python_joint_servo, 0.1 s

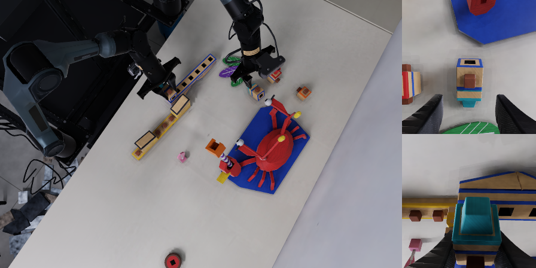R joints 79 111 -69 -34 56 -72, 188 22 88, 47 -8 -88, 18 98 1, 31. L joints -13 101 -63 -9 33 14, 397 212 88, 38 -12 -92, -31 -95 0, 51. Camera 453 -195 964, -12 18 -98, 84 55 0
right.servo_j([1.377, 1.939, -1.213, -0.588, 0.970, -1.262])
right.gripper.move(0.031)
left.servo_j([-0.226, 1.756, -1.103, -0.153, 0.568, 0.236])
left.gripper.move(0.051)

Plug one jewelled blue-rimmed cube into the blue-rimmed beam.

right.servo_j([1.380, 1.943, -1.210, -0.589, 0.970, -1.250])
right.gripper.move(0.000)
left.gripper.move(0.052)
